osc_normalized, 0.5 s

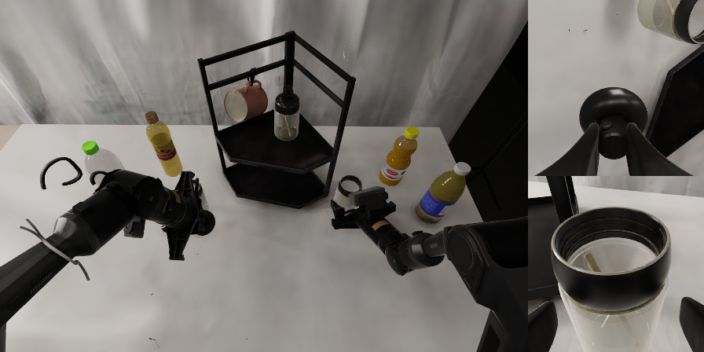R 449 -186 49, 86 31 -41, 34 -94 0, 89. L 305 168 176, 34 -18 -92, 94 -2 35, 22. Camera 2 1 717, 62 5 -79, 5 -100 -3

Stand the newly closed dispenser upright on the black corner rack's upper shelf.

[0.076, 0.026, -0.031, 0.000, 0.000, 0.000, -0.80, 0.000, 0.000, 0.000, 0.000, 0.000, 0.000, 0.63]
